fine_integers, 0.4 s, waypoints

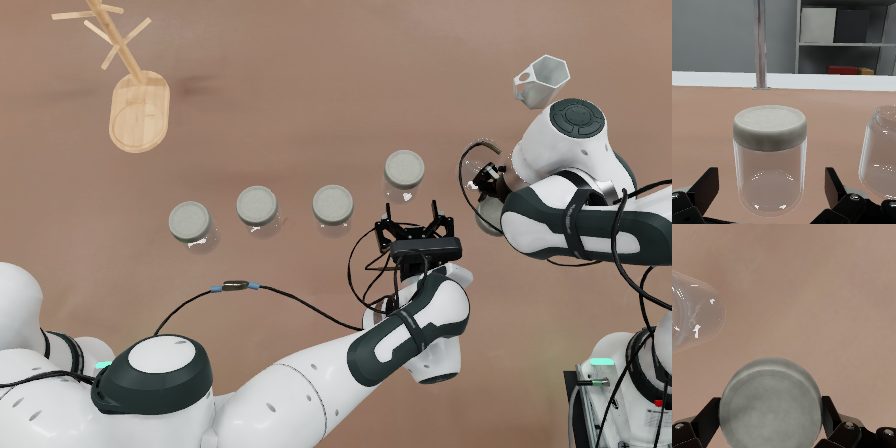R 280 -287 109, 0 0 -100, -76 -65 0, 83. L 318 -122 82, 98 4 -20, 4 -100 2, 89. Camera -91 17 1042, 36 1 -93, -1 -100 -1
28045,-28736,10899,-28464,13213,20,8328,31819,-12247,8153,-24192,-718,-19826,8860

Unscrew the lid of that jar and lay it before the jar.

27549,-28232,4899,-28167,13949,267,4283,31523,-11533,7211,-24504,-566,-19167,8860
